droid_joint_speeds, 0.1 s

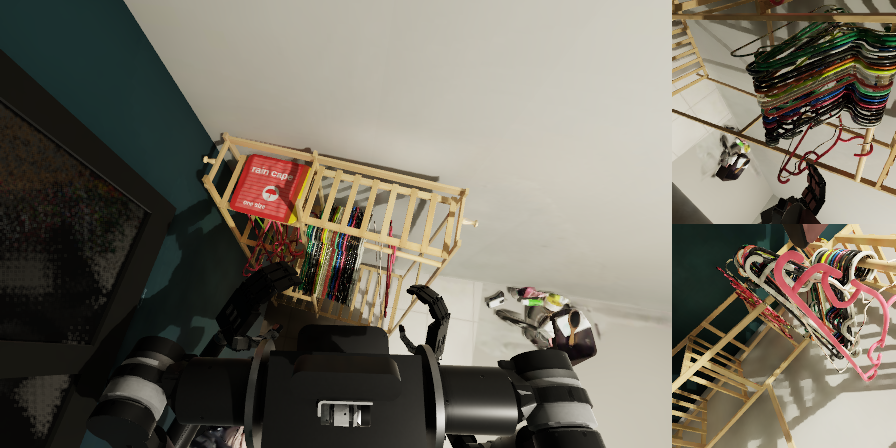R joints 71 -92 -94 -49 7 -92 50, 215 -215 137, 32 67 67, 95 -19 -27, 98, tips -32 88 164, 21 191 212, 16 217 188, 16 236 157. L joints 125 91 -70 -106 37 -49 -48, 197 203 290, -20 -96 18, -97 22 11, 118, tips -31 -93 163, 56 -218 211, 51 -244 186, 48 -261 153. Camera 74 8 1368, 37 2 -93, 3 -100 -1

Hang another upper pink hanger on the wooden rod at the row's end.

[-0.03, 0.01, 0.00, -0.03, 0.01, 0.01, 0.01, 0.05, -0.011, -0.008, 0.006, 0.112, 0.039, 0.030, 0.114, 0.043, 0.029, 0.110, 0.044, 0.025, 0.00, 0.00, 0.00, 0.00, 0.00, 0.00, 0.00, 0.04, 0.000, 0.000, 0.000, 0.000, 0.000, 0.000, 0.000, 0.000, 0.000, 0.000, 0.000, 0.000]
